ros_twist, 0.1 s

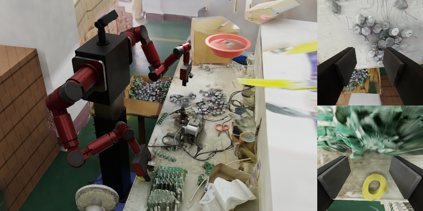R 423 -378 32, 36 7 -93, 16 -99 -1, 61. L 373 443 127, 0 3 -100, 2 -100 -3, 42. Camera 877 -1470 1276, -29 77 -56, 94 35 0

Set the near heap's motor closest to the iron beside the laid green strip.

right_twist: {linear: {x: -0.016, y: -0.005, z: 0.030}, angular: {x: 0.00, y: 0.00, z: 0.00}}
right_gripper: {position: 0.060}
left_twist: {linear: {x: 0.000, y: 0.000, z: 0.000}, angular: {x: 0.00, y: 0.00, z: 0.00}}
left_gripper: {position: 0.032}
